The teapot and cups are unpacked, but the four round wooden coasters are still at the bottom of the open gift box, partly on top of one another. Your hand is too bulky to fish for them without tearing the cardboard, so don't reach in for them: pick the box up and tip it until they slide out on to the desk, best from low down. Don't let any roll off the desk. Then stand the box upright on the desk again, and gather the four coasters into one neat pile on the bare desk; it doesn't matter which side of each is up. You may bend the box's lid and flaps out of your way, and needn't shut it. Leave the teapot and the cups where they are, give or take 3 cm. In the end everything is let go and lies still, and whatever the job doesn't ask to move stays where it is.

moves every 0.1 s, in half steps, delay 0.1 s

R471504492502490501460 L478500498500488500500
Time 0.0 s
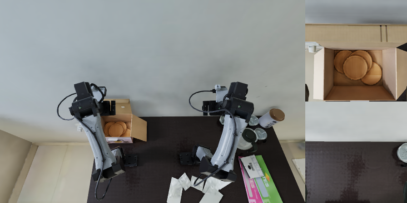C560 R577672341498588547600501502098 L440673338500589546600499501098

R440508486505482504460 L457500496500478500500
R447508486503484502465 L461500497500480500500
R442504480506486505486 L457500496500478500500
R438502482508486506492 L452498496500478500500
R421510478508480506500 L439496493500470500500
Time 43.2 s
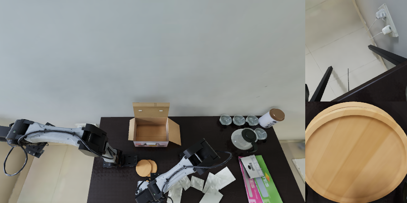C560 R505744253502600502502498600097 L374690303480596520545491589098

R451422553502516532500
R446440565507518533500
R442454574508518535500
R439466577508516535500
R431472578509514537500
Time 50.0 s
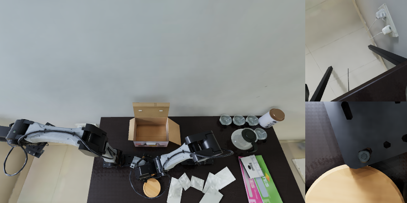C560 R482749281453587515529499596097 L374690303480596520545491589098

R512524497
R517526498
R518526499501496493500
R521526499499496492500
R521526499500496490495
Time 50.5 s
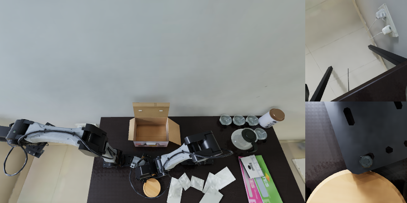C560 R481749281450585515529501596097 L374690303480596520545491589098

R522526497499496489495
R522526497499496489490
R525526497499496489490
R525526497499496489490
R525526497499496489495
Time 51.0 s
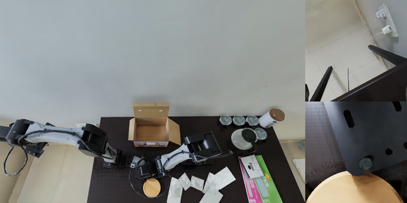C560 R480749281449585515529501596092 L374690303480596520545491589098

R525526497500496487495
R528508497500496487495
R532488495500496487505
R541488494500496487500
R548486494499496489500
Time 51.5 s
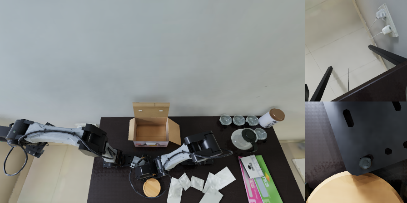C560 R481749282450585515529500596092 L374690303480596520545491589098

R543488494499496492500
R540490491497498495500
R529488490
R522484492
R515462491
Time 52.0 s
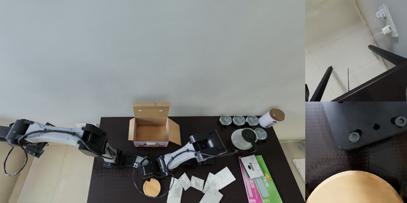C560 R486748282453587515529499596092 L374690303480596520545491589098

R513442490
R515430471496492499500
R516426451497486500500
R526444429498480499500
R536460419498480496500
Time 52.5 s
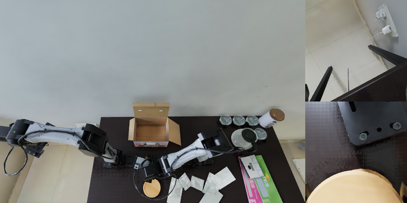C560 R488740278452587513524499597092 L374690303480596520545491589098

R536472432498486496500
R533474432498488499500
R528474433499490502500
R523474432498490503500
R519482444498488503500
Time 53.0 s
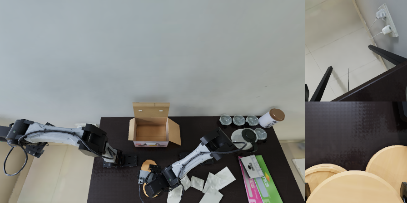C560 R494738263453588506510499599092 L374690303480596520545491589098

R515492458499488502500
R514498466500488500500
R509498476500492500500
R505506484
R500510490
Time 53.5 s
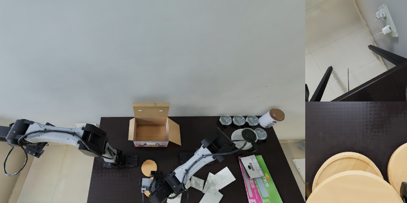C560 R497738256452588502503499600092 L374690303480596520545491589098

R499510492
R501512493
R502514494
R502512494
R502512494
